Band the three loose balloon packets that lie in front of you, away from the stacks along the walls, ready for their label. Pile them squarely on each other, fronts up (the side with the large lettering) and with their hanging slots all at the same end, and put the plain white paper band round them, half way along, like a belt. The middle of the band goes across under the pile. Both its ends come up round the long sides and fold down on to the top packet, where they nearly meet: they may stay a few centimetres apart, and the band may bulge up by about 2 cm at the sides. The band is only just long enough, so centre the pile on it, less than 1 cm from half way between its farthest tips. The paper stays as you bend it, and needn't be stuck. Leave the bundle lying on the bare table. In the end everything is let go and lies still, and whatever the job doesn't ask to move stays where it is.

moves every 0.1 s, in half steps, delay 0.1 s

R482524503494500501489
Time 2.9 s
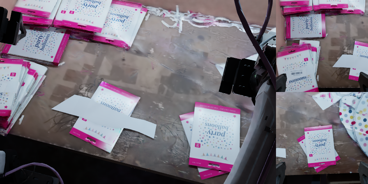C561 R565638328513590542596499472090 L429637361512588546597500474090

R464548505488500504489
R449568507487500506493
R465544507492504503500
R471538510496506501488
R467538513498508498488
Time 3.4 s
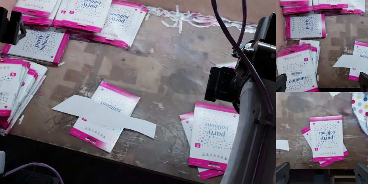C561 R558649328509594533597500475074 L429637361512588546597500474090

R455558512492506501493
R469540508496506501500
R471540510496508501488
R467548513494508501488
R451564513490506501493
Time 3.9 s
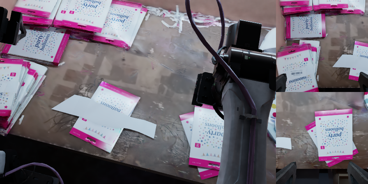C561 R549659329507596526597500476057 L429637361512588546597500474090

R467548511492508501500
R469548512494508501488
R465552513494508501489
R453568511490506501494
R465552509492506501500
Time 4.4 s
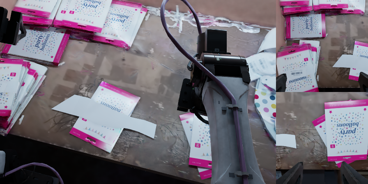C561 R540671329505598518597500476046 L429637361512588546597500474090

R467550511492508501488
R463552511494508501488
R450568507490506501494
R464554503492506501500
R465552507492508501500
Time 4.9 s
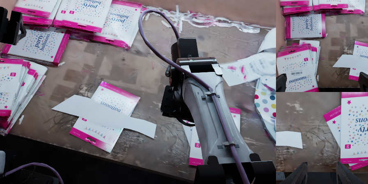C561 R531683330503599510597499476035 L429637361512588546597500474090

R459554508492508501500
R450564505490504501500
R460554502490504501500
R468544502494506503500
R470536502496506503500
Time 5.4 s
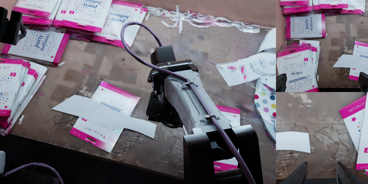C561 R525692331504600504597498475035 L429637361512588546597500474090

R469536498494504503500
R471534496492504503500
R477530495492504503500
R479526495494504503500
R481522493494504503500
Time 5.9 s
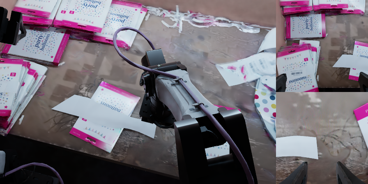C561 R520698332503600502597498474035 L429637361512588546597500474090

R483522492494504503500
R483522492494502503500
R484522490492502501500
R486518490494502501500
R490512489494502501500
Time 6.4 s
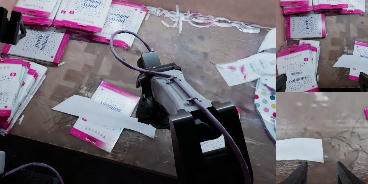C561 R518701332502600501596498474035 L429637361512588546597500474090

R495508491
R497506490
R497506490
R497506490
R497506490
R497506492
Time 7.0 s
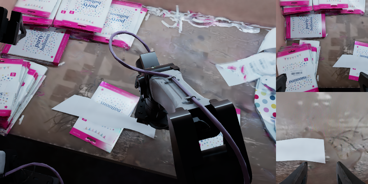C561 R518701332502600500596498473035 L429637361512588546597500474090

R497504494
hold
hold
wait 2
R499516504
R497530506
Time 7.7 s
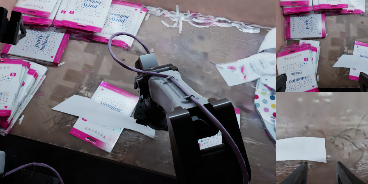C561 R517702331502600499596498473035 L429637361512588546597500474090

R495538507500502500500
R495532511
R496522513
R496518513
R497512508
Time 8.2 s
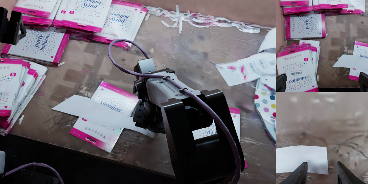C561 R517709331502600498596498472035 L429637361512588546597500474090

R497514508
R499514506
R499512504
R500512502502500500494
R500514502500500500494
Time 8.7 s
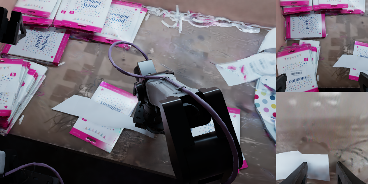C561 R516710332501600499596498472033 L429637361512588546597500474090

R500514500500500500483
R502514500500502498486
R506514499499502496476
R502514502500502500482
R496516503501500504493
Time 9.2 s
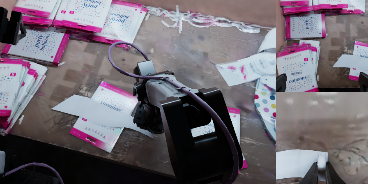C561 R517710331503600498596496472008 L429637361512588546597500474090

R497514505501500504493
R497514505500500502493
R496514503
R497514505
R497514505
R496514503
R497514505
R497514505
R497512505
R496514503
R497512505
R497514505
R497500505
R497488505
R498484502501508504493
R501482504503514504493
R503484504503522504493
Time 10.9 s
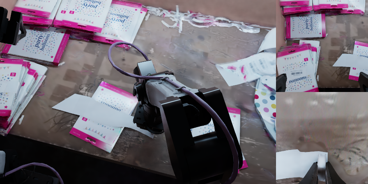C561 R517710331503600498595497470008 L429637361512588546597500474090

R506484503503528504493
R510484501502532502493
R514484498502536502493
R518484497502542502493
R522486497502546502493
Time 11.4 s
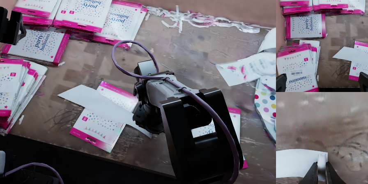C561 R517710331501600498589498455008 L429637361512588546597500474090

R524486497502548500493
R524486497504548499493
R524486497504550499493
R524486497504552499493
R524486499504554499493
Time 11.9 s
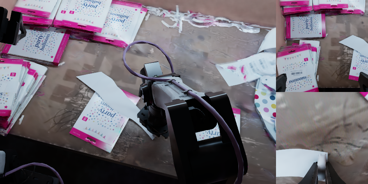C561 R520710329501600497573497432008 L429637361512588546597500474090

R524486499504554499493
R524486501504554499493
R522486501506552499493
R522486501506550499493
R522486499506548499493
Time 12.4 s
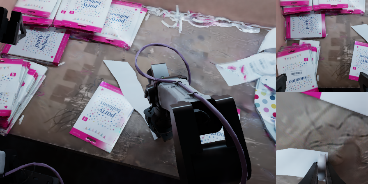C561 R524710327501600496550496413008 L429637361512588546597500474090

R523486503506546499493
R521488503506544499493
R519488503506542499493
R519488503506540499493
R519486503506536499493
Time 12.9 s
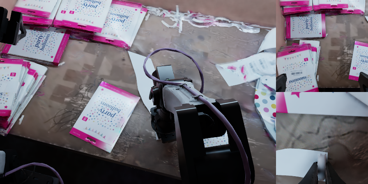C561 R526710325500600496527496404008 L429637361512588546597500474090

R517486506506532499493
R513492506506522499493
R511496507504514499493
R511498505504508499514
R511498505504506499508
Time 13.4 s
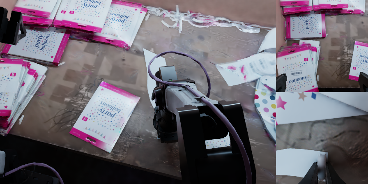C561 R527710325500600497515497401009 L429637361512588546597500474090

R511492505504504497517
R509486507504504497509
R509458509506504499510
R508432513508504499505
R508434515508504499500
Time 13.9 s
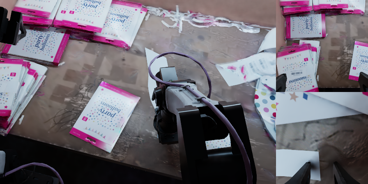C561 R527708324500600496514496401029 L429637361512588546597500474090

R508450513506504499500
R510476501
R512484498
R510484503
R509484505
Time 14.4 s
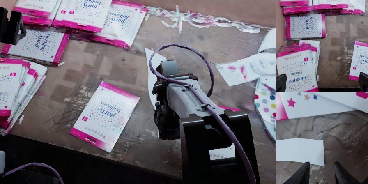C561 R527704325500600497514497401029 L429637361512588546597500474090

R507486507
R505488509
R503492506
R503496504
hold
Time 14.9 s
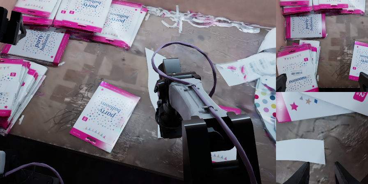C561 R528702325499600498513498401029 L429637361512588546597500474090

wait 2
R492492515500484500500 L517518490499514506500
R482486529500466502500 L532538481497530510500
R473484538499452504495 L542556472496542517500
R468496533493444505495 L544556468499546518500
R463506525488438504493 L544552472503548520500
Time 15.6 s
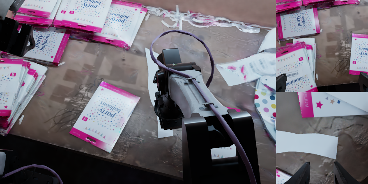C561 R526697333499600502527502404026 L435645357516590540591503458090

R459510522489436506500 L543552474505550520500
R457510524489436508494 L541554474505550520494
R457512524489436510500 L539554474505550520494
R457512524489436510495 L541554474505550520495
R457514524489436510500 L541554474505548520500
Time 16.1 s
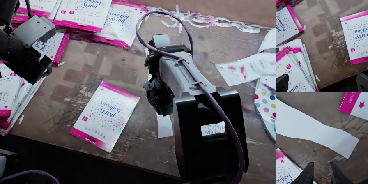C561 R521696342497600499558500418018 L445657350518593533571511430084

R455516523489434510495 L541556474503548520500
R455516524491434509500 L539556474503548520500
R455518523489434510495 L537558475503548518500
R455518523489434510500 L537558473503548518500
R455520523489436510500 L537560473504548518495
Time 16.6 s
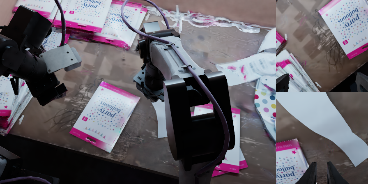C561 R515696351496600496583501444011 L454669344517595526543517411083

R454522519489436510500 L539560472504550518495
R454522517489436510500 L539562472503548518500
R454524519489434510500 L539562472503548518500
R454524519489434510490 L537564473501548518500
R454526519489434510490 L536564471501548518500
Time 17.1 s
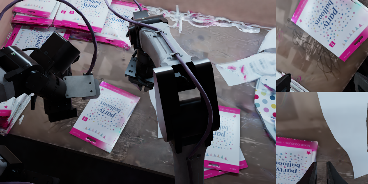C561 R509696359495600494597503476002 L462682337515597521510520402079

R456530514489436510500 L536564469501548518500
R455532512487436510500 L536566469503550518500
R464530501487452510500 L521544479502534514500
R465532499487454510500 L518540483502530512500
R467532497487456508500 L518536483503528510500
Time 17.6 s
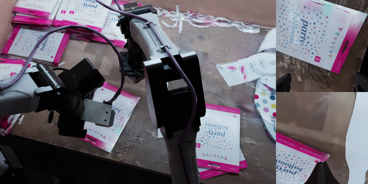C561 R503698365495599491600505506000 L469692331511598517481519404079

R464534503489458510500 L515542480502530512500
R469534496489468508500 L507534481499522510500
R472534490489470508500 L504528487499518510500
R474532489489474508500 L502524488499516508500
R471532494491474507500 L502526484499518510500
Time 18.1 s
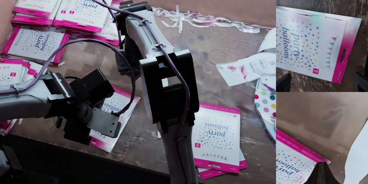C561 R501699368496599489597507523000 L473697329510598517467519407079

R471534494491476507500 L497526482499516510500
R473534492491478507500 L498524484499514510500
R473534492491480507500 L496524486497512510500
R475532491491480507500 L496522486497512510500
R475532491489482506500 L494520487497512508500
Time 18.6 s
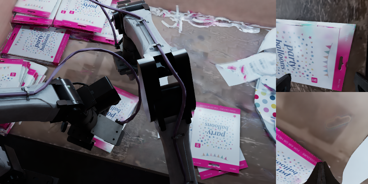C561 R499701370496599489595508532000 L475701327508598516459518411079

R476532489489484506500 L492514489499508506500
R478530487489488506500 L489512491499506506500
R479530483489490506500 L487510492497504506500
R479528483491492505500 L487510492497502508500
R480528485491494505500 L487510492497502508500
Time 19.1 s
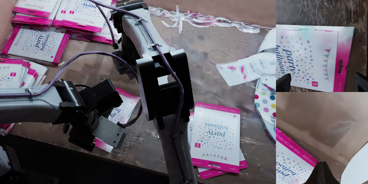C561 R499701370496599488593508535000 L476701327509598516456518412079

R480528485491494505500 L487510492497502506500
R482526486493494505500 L487508492497502506500
R486520490494496503500 L489506493
R493508495 L493502495
R500504498 L494502497
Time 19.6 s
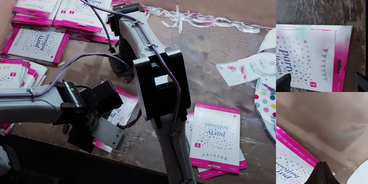C561 R496704369494599485592511538000 L475702326507599516455517412079

L495502497
R502504500 L496502499
hold
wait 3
R500512498 L498514500500498500500
R495522497 L498530498500496500500
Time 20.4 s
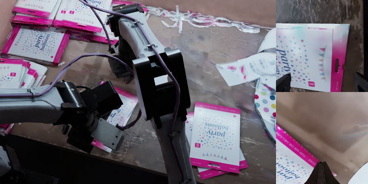C561 R496705369494599485592512538000 L474703326506599515455516412079

R496528499 L500534500
R494528503 L507528505503496495500
R495524505 L518518510505496491500
R495522505 L518516510505496491500
R494516501 L520514513505496491500
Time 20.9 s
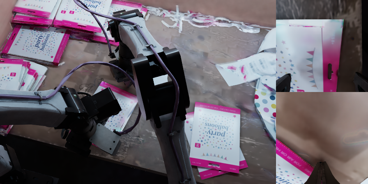C561 R496710368494598484592512538000 L472709325503599514454514412078

R492512497 L521512517503496494500
R491512493 L524506529503496494500
R490512489 L530506542503498494500
R490512487 L538502555505498491500
R488512486 L544498567507498491500
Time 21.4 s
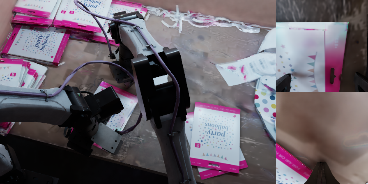C561 R496711368494599485592511538000 L473710326501599511454510412078

R487512482 L541494561511498490500
R485512480 L536492552510498488500
R487514480 L527482535526500482494
R487518480 L527474531543500476494
R487520480494500499500 L525462531558498468492
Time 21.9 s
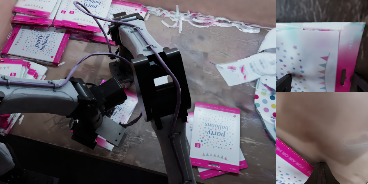C561 R496711368494599487592511538000 L475710329504599513454513412073

R487520480494500499500 L523452533566494467495
R487520480494500499500 L521446531566492465487
R487520480494500499500 L522438529565490463489
R487520480492500499500 L526432529565490459483
R487520480492500499500 L530428528564488455489
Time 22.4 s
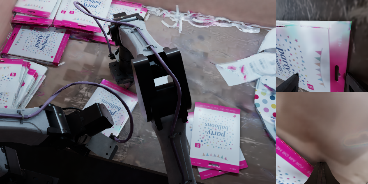C561 R496711368494599488592511538000 L472706327516589543452545425054

R487520480492500499500 L533424532566486452483
R487520480492500499500 L535420533565486448489
R487520480492500499500 L526426529562486451483
R487520480492500499500 L520430526560486453489
R487520480492500499500 L525428531543486460490
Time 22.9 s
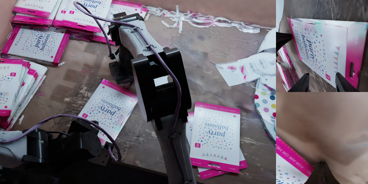C561 R496711368494599488592511538000 L474700329531564571460576448027

R487520480492500499500 L527426535528486466500
R487520480492500499500 L529428534516488471500
R487520480492500499500 L526440527511492476500
R487520480492500499500 L530452524509496479492
R487520480492500499500 L530462524507496481492
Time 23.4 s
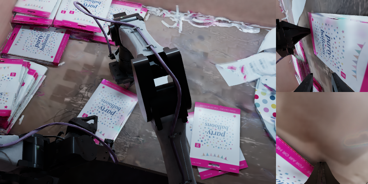C561 R496710368494599488592511538000 L475695332533554577467583455019

R487520480492500499500 L529468520505496481495
R487520480492500499500 L528476512503498481485
R487520480492500499500 L527480504503500481485
R487520480492500499500 L524482501503500481500
R487520482492500499500 L520484501503498481500
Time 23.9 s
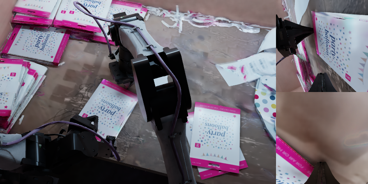C561 R496710368494599488592511538000 L476695334532553579469584456000

R487520482492500499500 L517482504502498484500
R487520480492500499500 L515480504502498484500
R487520480492500499500 L515478504502496484500
R487520482492500499500 L515478504502498484500
R487520480492500499500 L515478504502496484500
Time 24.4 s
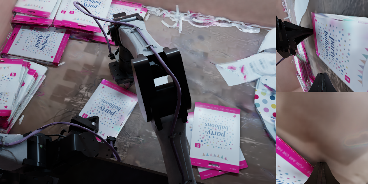C561 R496710368494599488592511538000 L476695334533553578469584456000

R487520482492500499500 L513480504502496484500
R487520482492500499500 L510484503502498488500
R487520482492500499500 L506488503503498492500
R487520482492500499500 L504492501
R487520482492500499500
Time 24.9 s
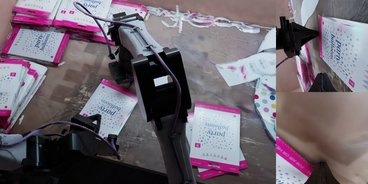C561 R496710368494599488592511538000 L478692334536549579476587457000

R487520482492500499500
R489520481492500499500
R487520482492500499500
R487520482492500499500 L497510496485500508514
R489520481492500499500 L497516494474502514511
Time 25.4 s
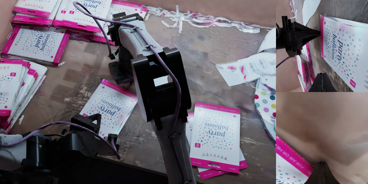C561 R496710368494599488592511538000 L478693334535550580476587457003

R489520481492500499500 L496522488460502520519
R489520481492500499500 L494530485455504523510
R489520481492500499500 L489540477449506527516
R489520481492500499500 L484548474446506530511
R489520481492500499500 L484548470444506530517
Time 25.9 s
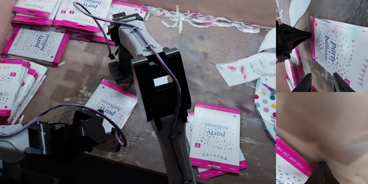C561 R496710368494599487592511538000 L478694334529568567469573439031

R489520481492500499500 L481546468444506530511
R489520481492500499500 L481544466443508528517
R489520481492500499500 L481542466443508528511
R489520481492500499500 L483540464443508528517
R489520481492500499500 L483538462443510526511
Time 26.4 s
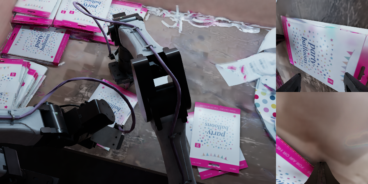C561 R496711368494599487592511538000 L477700332518588544462548421058

R489520481492500499500 L482534460443510526517
R489520481492500499500 L480532460443510526511
R489520481492500499500 L483532462456510520506
R489520481492500499500 L483530466468510515500
R489520481492500499500 L483528468479508509500
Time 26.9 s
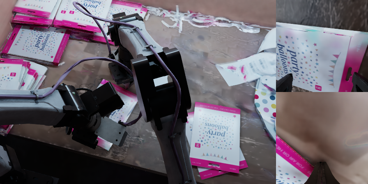C561 R496711368494599487592511538000 L477705330508597523458525413074

R489520481494500499500 L486526476483508506500
R489520481492500499500 L485528478485506506500
R489520481492500499500 L483530478487506506500
R489520481492500499500 L483530480487504506500
R489520481492500499500 L485524482489504506500
